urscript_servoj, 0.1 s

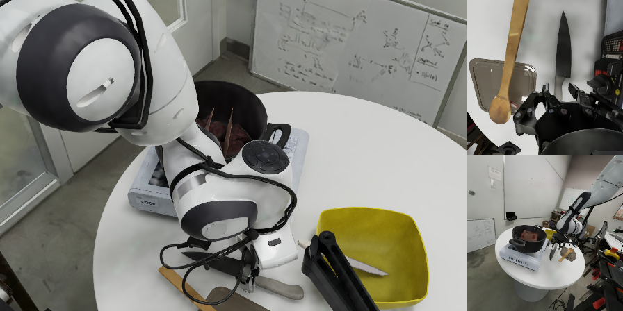R joints 8 48 -12 -120 35 164 42, 526 -80 26, -1 2 -100, 97 23 0, 51. Camera 87 -369 941, 53 41 -74, 61 -79 0
servoj([0.1373, 0.8407, -0.2179, -2.0876, 0.6129, 2.8609, 0.7304])
rq_move(100)

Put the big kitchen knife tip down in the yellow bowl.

servoj([0.1581, 0.8436, -0.2324, -2.0898, 0.6162, 2.8660, 0.7590])
rq_move(104)
